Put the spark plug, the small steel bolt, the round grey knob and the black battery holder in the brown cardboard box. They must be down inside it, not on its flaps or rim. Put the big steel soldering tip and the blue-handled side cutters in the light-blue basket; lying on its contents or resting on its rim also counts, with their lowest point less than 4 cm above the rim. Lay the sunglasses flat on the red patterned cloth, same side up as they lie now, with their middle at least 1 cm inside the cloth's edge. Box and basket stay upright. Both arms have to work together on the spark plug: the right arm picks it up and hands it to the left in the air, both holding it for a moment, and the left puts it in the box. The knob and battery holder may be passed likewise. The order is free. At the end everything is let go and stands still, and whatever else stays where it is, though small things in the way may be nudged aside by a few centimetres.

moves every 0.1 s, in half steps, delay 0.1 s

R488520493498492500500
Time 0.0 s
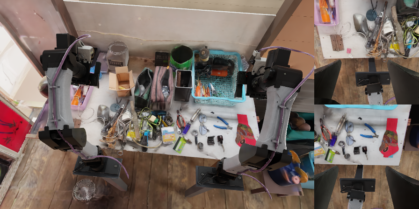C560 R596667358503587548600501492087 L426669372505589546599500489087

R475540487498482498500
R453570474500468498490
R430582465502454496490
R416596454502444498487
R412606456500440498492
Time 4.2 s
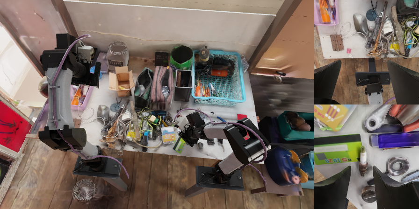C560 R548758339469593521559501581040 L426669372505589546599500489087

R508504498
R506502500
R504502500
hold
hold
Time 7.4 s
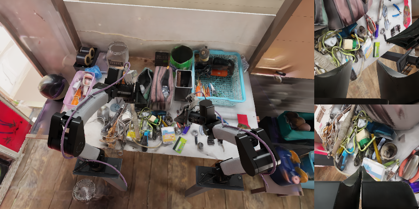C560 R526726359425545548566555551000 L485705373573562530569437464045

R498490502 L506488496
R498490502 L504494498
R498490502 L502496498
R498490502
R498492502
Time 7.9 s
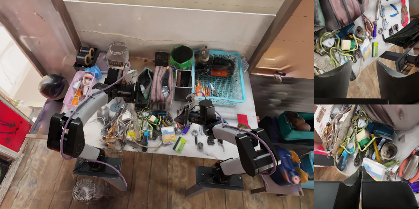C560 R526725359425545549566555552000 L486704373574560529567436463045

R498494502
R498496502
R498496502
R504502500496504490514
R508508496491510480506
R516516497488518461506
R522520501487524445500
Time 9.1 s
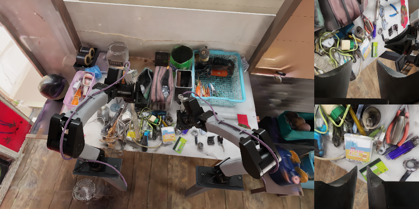C560 R531733350465586537592524531018 L486704373574560529567436462045

R527558527498530456500
R517560527503520474500
R507562524503514484500
R501544520506508490500
R504530508502506490500
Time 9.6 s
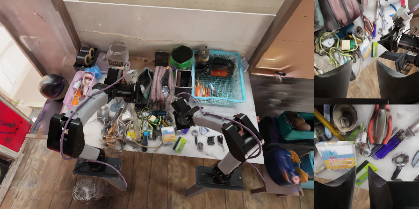C560 R534743354489593536598504520021 L486704373574560529567436462045

R506520502502506492500
R504518502500506492500
R504518500500504494500
R502518500500504494500
R502512502502504496500
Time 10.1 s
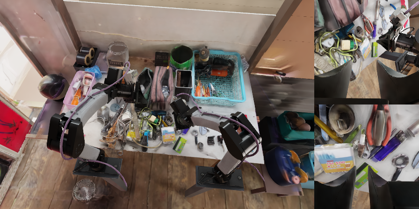C560 R534744354491593536598502518021 L486704373574560529567436462045

R502508500
R502504500
R504504498
R502504498
R502504498
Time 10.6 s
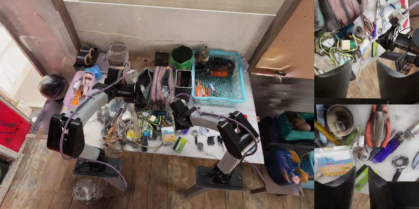C560 R534745355493592537599500517021 L486704373574560529567436462045

R502504496
R502502496
R502502496
R502502496
R502502496
R502502496
R500524498496500496500
R498548498492500494500
R498548498492500494500
R498532500
R494508506
R496502504
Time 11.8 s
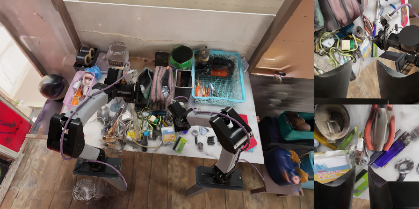C560 R534752355496594534599498517021 L486704373574560529567436462045

R496500504
R496500504
hold
R498500502
R496498502
R496498504
R496498502
R496498504
R496498504
R496496504
R496496504
R494494508502500504500
R491492512504498506500
R491496512504498506500
R492500508
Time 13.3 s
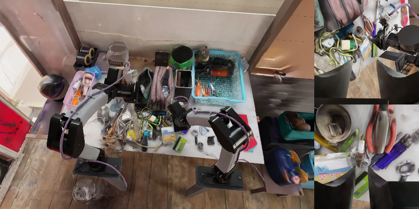C560 R534753356495594535599499517021 L486704373574560529567436462045

R496502504
hold
hold
hold
hold
R500504502498500500500
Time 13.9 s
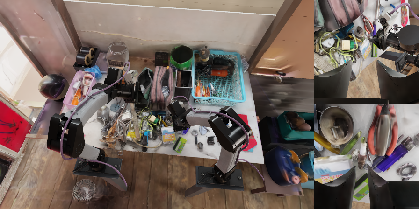C560 R533753356494593536599500517021 L486704373574560529567436462045

R500510502496500498500
R500512504
R498512506
R498510506
R498508508
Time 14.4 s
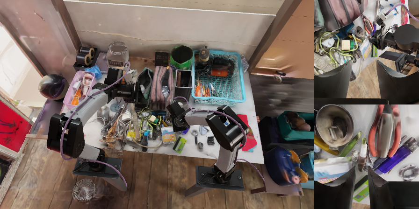C560 R533756356495594534599500517021 L486704373574560529567436462045

R500504506
R500500504
R500498504
R500498504
R500498504
R500498504
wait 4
R500500500500500500479
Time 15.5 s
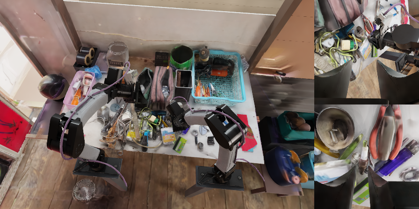C560 R532756357494594534599500517021 L486704373574560529567436462045

R500502500500500500479
R502502500500500500486
R502502500500500500487
R500500500500500500487
hold
R487448517508500506490 L512504497498502498506
R476398533517500511490 L522510493494502494506
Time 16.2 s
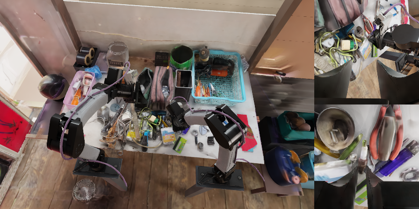C560 R532756357494594534598500517014 L486704373574560530567436462046

R467370532521500527490 L546522490485506489500
R463358530526500543490 L563536481473508485500
R471384513521500559490 L577554472461512480491
R476414501517500571490 L585556470455514476491
R481440481512496578490 L568560461455514476490
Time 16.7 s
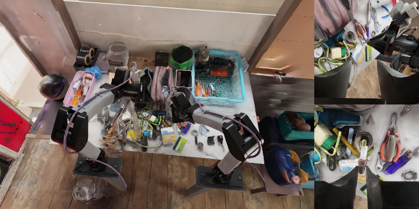C560 R526734364473583549596520519014 L496706374581554524559429461044

R476452465506494580490 L552562451455512478495
R468448463504490582490 L536548456461510482500
R464444462502488584490 L532536462465508488500
R468462457498488580490 L521524469474506493500
R472482449490488575490 L511520473480506497500
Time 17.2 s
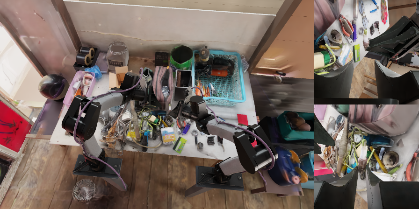C560 R520721367435546561572563529014 L506714371588547511548417471037

R481514445477490555490 L505516478484504499500
R491544446466492538490 L503518482486504499500
R498538458471496521490 L503516482488504499500
R503524472479498511490 L503516482488504499500
R505512480486498505490 L501514486492502500500
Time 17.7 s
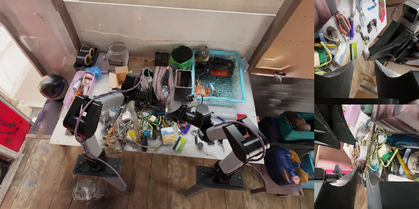C560 R516720362421525557547583529014 L507714370589546508546415474037

R505510484490498502490 L502510490
R507510486492500502490 L500506494
R507510486492500502490 L500504498
R507510488
R504504492
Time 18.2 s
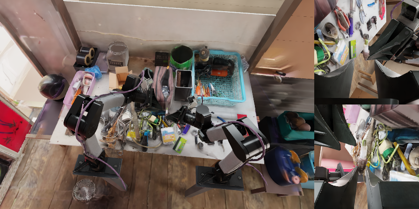C560 R516722360421526555546585526014 L507716368589546506546414476037

hold
hold
hold
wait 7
L526512499498494498500
L552522500496488496500
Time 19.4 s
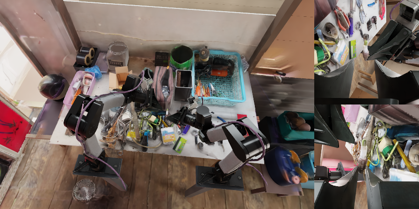C560 R517722359420526555545586525014 L508716369589545506545414475037

L556530495490486498500
L542532500484486503500
L524522509488486505500
L519514511492490502500
L513502511498492502500
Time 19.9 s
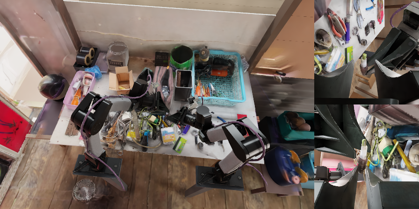C560 R517722359420526555545586525014 L517721367589544508545413479037

L506498510
L504494510
L502494510
L502494510
L502494510
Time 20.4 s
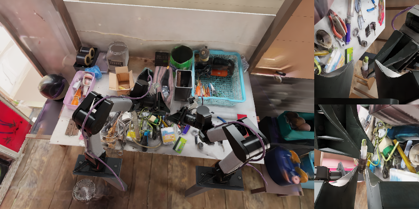C560 R517722360420526555545586525014 L517722368589545509546413481037

L502492508
L504492508
L504492506
L504492506
L504492504
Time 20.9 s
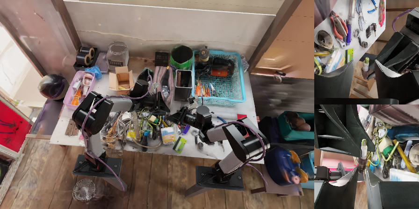C560 R517722360420526555545586525014 L518722368589545511546413482037

L502494504
hold
hold
hold
L500500500500500500462
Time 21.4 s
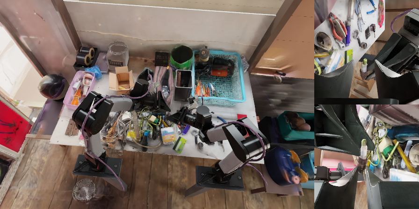C560 R517722360420526555545586525014 L518721369589545511546413481037

L500500500500500500462
L500500500500500500484
L500500500500500500488
L500500500500500500488
L500500500500502500488
R500500502500500500528
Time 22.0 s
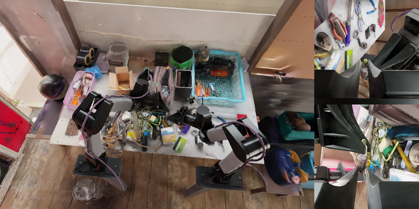C560 R517722360420526555545586525014 L518721369589545511546413481012

R500500502502500500528
R500500502502500500521
hold
R512500491
R521498485
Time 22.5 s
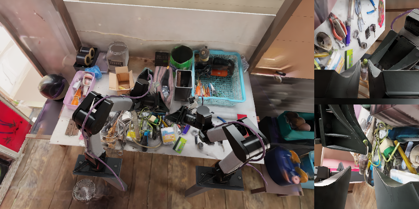C560 R517721360420525555545586526040 L518721369589545511546413481012

R541492472 L480490501
R552490463 L460480504500500502490
R559508479497500480500 L434462537505492516490
R558526499494502462500 L414436576515482525490
R565528515498504450495 L405414615530478533490
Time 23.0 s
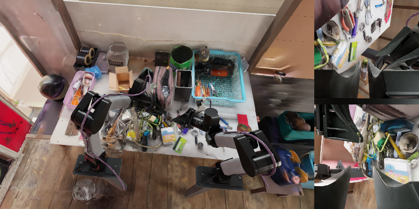C560 R527723354424534556551584517040 L511723369584554507555417490012

R574508535509504447495 L398414631538478540490
R582500546517506443494 L390432633536478546490
R586506546515506441500 L384448634533476552490
R590514542511506437495 L378472634527474557490
R594516542509508437500 L372494632521474561490
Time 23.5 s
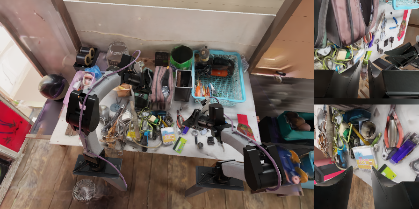C560 R542730355443562553577564507032 L492706392564572525576436490012

R598516543507508436500 L366510631519472561490
R600518541505510434500 L362516633519472563490
R600522539501510434495 L358526627517470563490
R602528533497512436495 L356534623515470563490
R596524531495512442495 L359540611513470561490
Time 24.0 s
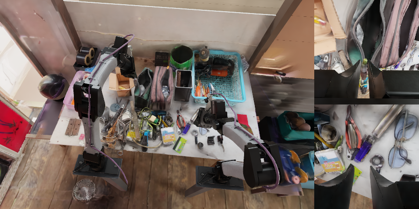C560 R559735358473579555595531503027 L470707417531586540594467499012

R585520528496510448500 L365540603511470560490
R567512525496508458500 L388532577508474550490
R553508519496506466500 L409522558506480542490
R535502516497504478500 L435510531503486528490
R523498515499504486500 L453500516505490518490
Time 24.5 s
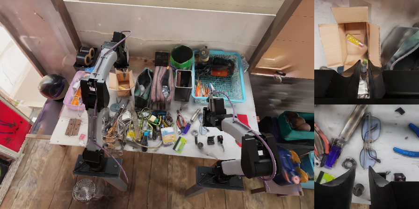C560 R571740361496585553600505498024 L453714434501589546599493510012

R515496513500502490500 L464498506503492512490
R511496514500502494500 L470498503502492510490
R509496514 L472498503502492508490
R507496514 L474498503502492508490
R504496510 L478500503502494506490
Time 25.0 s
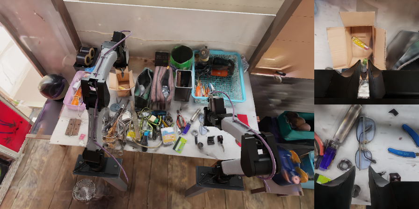C560 R573739362500585553600502497024 L450715435496588547599498511012

R502498504 L484500503
L492500498
L498502496
L502502496
L502498498
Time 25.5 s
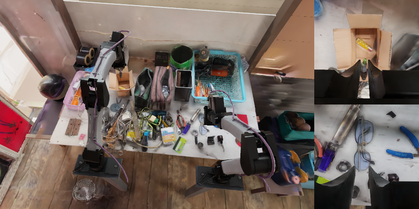C560 R574739362501585553600500497024 L447715436493588547599500514012

L502496498
L502492498
L502492500
L502490500
L502490500
L502492500
R498514506 L502524502
R496528510 L500556506
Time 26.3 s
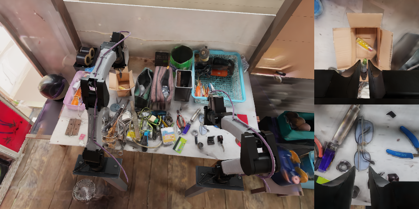C560 R574739362501585553600500497024 L447716436493588548599500514012

R495544516500498500500 L500598500
R493554514 L500626496494500500490
R494564510 L498638490492500500490
R496568504494496498500 L498642490492500500490
R498564498494498498500 L497624488490500500490
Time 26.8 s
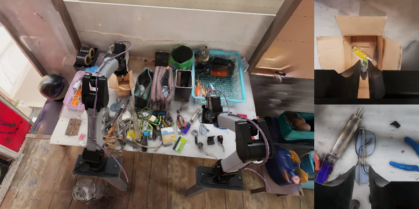C560 R573747369501584554600501497024 L448734438494585552599499514012

R498558494494498498500 L497610484486500501490
R498544492 L497592482486500501490
R499536488 L497578486488500501490
R499522488 L497564486488500501490
R499516486 L497560486488500501490
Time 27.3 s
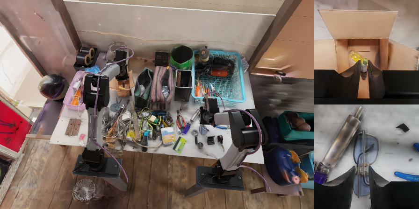C560 R573755371501585553600500497024 L448743438494585552599499514012

R499510486 L497556486488500501490
R499510486 L497556486488500501490
R499512486 L497556486488500501490
R499512486 L497556486488500501490
R499512484 L497548486490500500490
R499512484 L500528492494500500490
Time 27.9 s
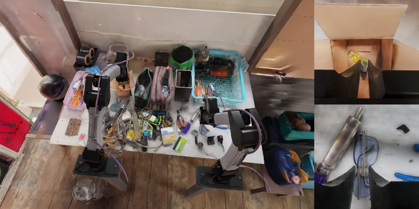C560 R573756371501585553600500497024 L448748437493587549599500514012

R498506490 L500506498
R498504494 L502496504
L502496504
L500496504
L500494504
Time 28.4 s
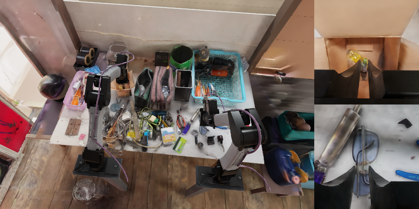C560 R573757369501585552600500498024 L447751435493588547599500514012

L500496504
L500496504
L502496504
L500496504
L500496504
R500500500500500502476 L502496504502500500514
R500500500500500502477 L502496504502500500507
R500500500500500500486 L500496504
R500498500500500500486 L502496502
R497458522510500502486 L503434516510500498500
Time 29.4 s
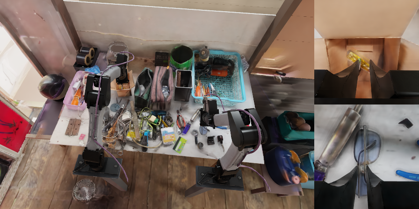C560 R573757369501585552600500498015 L447751436493588547599500514019

R494418544520500503490 L506372532520500495500
R494398542520500503490 L505346528520500497500
R494388546522500503490 L503334522520500497500
R511406521516500503490 L500328510518500497500
R528428497508500502490 L500334498514500497500
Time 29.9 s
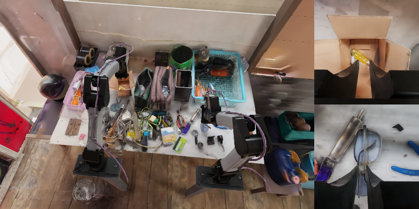C560 R572748370501584554600500498015 L448736439493586550599499514019

R559446481504498500490 L519340473510508500500
R585460472500500500490 L538340452508516500500
R597464467 L574392420502536502504
R594464465502492500490 L611442399496554504500
R593462470504490502490 L634476373492566506506
